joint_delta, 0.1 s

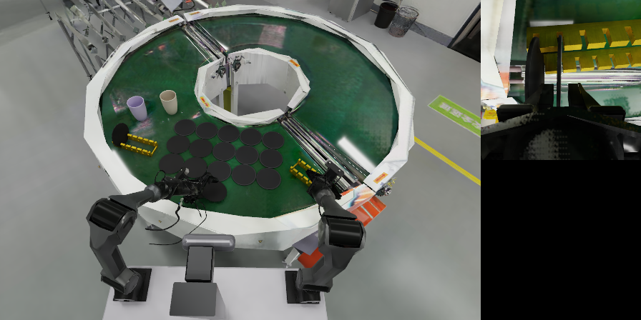R joints -7 97 -47 -64 23 96, 373 -416 95, 53 -41 -74, 69 71 10, 15. L joints -23 107 -53 -81 23 16, 356 62 62, 39 -56 -73, -39 62 -68, 83. Camera -147 -47 1011, 56 -2 -83, 1 -100 3

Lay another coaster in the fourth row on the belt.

R498501495497501506485 L501481521462491541501
